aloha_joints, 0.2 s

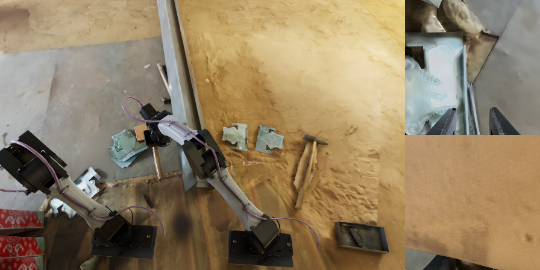R joints 45 160 136 -49 -9 26, 399 204 69, 10 33 -94, 36 -89 -27, 25. L joints 56 119 67 -28 -14 -76, 182 575 95, -11 28 -95, 73 67 11, 22. Camera -134 -44 1023, 53 3 -85, 5 -100 0
[0.976, 2.073, 1.167, -0.485, -0.247, -1.330, 0.25, 0.781, 2.798, 2.382, -0.848, -0.166, 0.452, 0.27]

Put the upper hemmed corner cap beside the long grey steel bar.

[0.976, 2.075, 1.170, -0.489, -0.250, -1.332, 0.24, 0.779, 2.802, 2.382, -0.819, -0.152, 0.456, 0.00]
